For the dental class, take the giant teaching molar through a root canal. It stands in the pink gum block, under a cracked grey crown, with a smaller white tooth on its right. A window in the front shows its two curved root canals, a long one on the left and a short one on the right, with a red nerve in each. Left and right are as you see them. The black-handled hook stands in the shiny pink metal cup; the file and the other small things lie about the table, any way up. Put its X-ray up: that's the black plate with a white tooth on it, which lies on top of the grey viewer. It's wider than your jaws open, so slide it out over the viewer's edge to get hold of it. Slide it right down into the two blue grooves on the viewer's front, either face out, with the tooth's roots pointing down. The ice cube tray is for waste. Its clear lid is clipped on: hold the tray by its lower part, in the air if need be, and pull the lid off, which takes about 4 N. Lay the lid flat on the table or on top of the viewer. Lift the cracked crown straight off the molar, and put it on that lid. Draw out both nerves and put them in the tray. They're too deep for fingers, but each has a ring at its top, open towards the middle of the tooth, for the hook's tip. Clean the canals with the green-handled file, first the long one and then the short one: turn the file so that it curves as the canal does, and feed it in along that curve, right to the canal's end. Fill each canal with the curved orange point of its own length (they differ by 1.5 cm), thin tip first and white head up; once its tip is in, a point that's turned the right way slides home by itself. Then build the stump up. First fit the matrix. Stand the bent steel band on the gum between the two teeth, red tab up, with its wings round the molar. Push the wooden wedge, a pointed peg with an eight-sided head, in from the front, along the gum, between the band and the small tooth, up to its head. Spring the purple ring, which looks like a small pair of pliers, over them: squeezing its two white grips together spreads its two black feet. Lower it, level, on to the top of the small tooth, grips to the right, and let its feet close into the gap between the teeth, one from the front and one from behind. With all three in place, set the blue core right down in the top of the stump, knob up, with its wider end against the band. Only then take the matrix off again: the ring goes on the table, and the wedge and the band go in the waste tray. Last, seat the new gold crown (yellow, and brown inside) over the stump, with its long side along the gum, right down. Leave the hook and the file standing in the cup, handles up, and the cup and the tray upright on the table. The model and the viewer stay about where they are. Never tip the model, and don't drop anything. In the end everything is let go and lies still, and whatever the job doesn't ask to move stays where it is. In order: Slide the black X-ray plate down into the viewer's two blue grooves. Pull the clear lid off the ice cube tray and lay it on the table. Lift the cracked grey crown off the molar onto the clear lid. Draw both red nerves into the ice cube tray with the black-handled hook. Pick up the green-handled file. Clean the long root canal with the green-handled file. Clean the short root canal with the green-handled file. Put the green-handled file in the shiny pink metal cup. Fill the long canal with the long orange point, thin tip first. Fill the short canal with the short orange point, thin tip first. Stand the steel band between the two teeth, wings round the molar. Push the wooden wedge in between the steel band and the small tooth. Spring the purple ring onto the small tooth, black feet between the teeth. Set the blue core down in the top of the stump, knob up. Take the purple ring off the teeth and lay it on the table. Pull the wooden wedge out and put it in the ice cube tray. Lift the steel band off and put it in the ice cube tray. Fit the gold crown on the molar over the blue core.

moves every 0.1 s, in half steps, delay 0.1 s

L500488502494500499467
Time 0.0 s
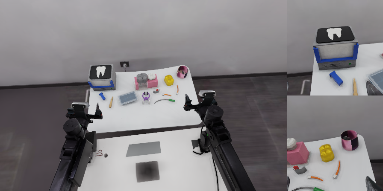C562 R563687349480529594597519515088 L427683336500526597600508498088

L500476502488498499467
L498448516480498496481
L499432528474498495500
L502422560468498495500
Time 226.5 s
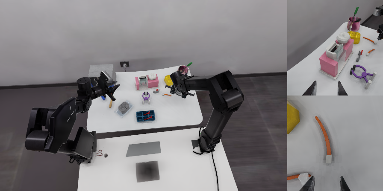C562 R551724370509593535593505463029 L462683365569536562566502425022

R502544520
R500532518
R499524512
R497520508
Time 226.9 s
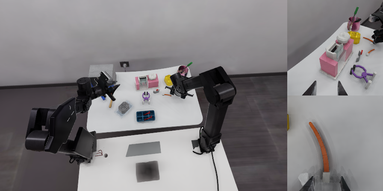C562 R552732373509593535593505463029 L462683365569536562566502425022

R498512504500498502500
R498504498
R498504496498500502470
R496504496498500502470
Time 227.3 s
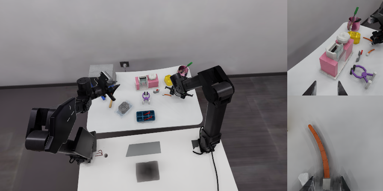C562 R552733373509593535593505463017 L462683365569536562566502425022

R496504496498500502483
R498504496498498502492
R498504496498498502492
R496502496498498502492
R496502498
R498502498
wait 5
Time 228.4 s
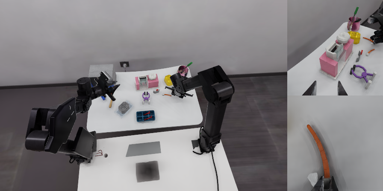C562 R552733373509593535593505463008 L462683365569536562566502425022

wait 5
R500486496
R501468494496500500493
R502450498498498498493
R505438509505498494493
R505442509509490493493
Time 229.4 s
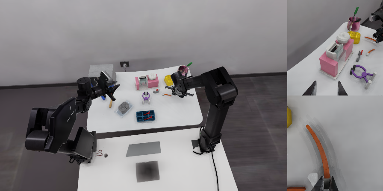C562 R551727371506595531594505465008 L462683365569536562566502425022

R503448506509482489493
R499450512516464483493
R494448516520450480493
R486444521525436472493
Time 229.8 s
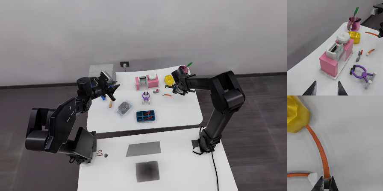C562 R550719371504593537599501486008 L462683365569536562566502425022

R476442524527428469493
R469442525530424463493
R467442525532424461493
R463442526532426459493
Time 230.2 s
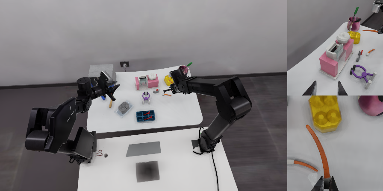C562 R545711374498587549593483533008 L462683365569536562566502425022

R459442528534430459493
R457444530536432457493
R457446532539432456493
R455448532539434454493
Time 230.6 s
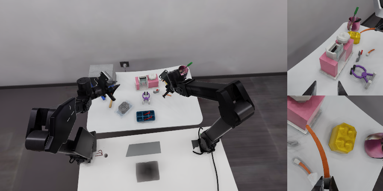C562 R536704377491579561561456566008 L462683365569536562566502425022

R453448531541436452493
R452448533543440452493
R452448533545442450493
R450452533545444448493
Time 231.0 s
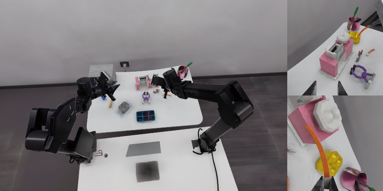C562 R527697382483568571514430570008 L462683365569536562566502425022

R448452533547446448493
R446452535549448449493
R444450537552450447493
R442452536554454447493
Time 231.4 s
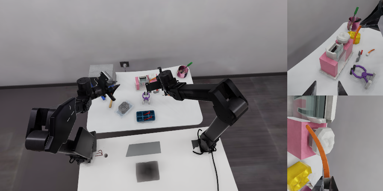C562 R515693386475557578466419548008 L462683365569536562566502425022

R440454534556456445493
R440456532556460447493
R441456530557464449493
R451462527551472457493
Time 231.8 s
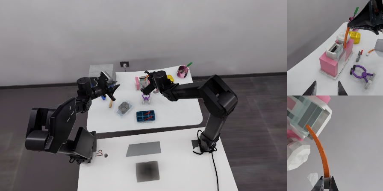C562 R503689390466543583430429508008 L462683365569536562566502425022

R459468524544478462493
R476474522530488477493
R486480517519496488493
R495480512512502497493
